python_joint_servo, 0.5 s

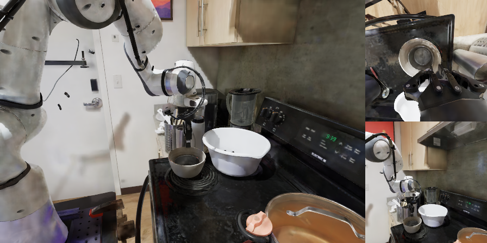R joints -13 23 39 -119 -28 130 58, 525 219 107, 0 -12 -99, 27 96 -11, 25. Camera 230 -491 492, 33 88 -34, 93 -36 0
arm.servo_j([-0.228, 0.407, 0.684, -2.072, -0.494, 2.277, 1.016])
arm.gripper.move(0.025)

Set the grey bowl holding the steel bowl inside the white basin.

arm.servo_j([-0.184, 0.464, 0.678, -2.029, -0.508, 2.252, 1.038])
arm.gripper.move(0.033)
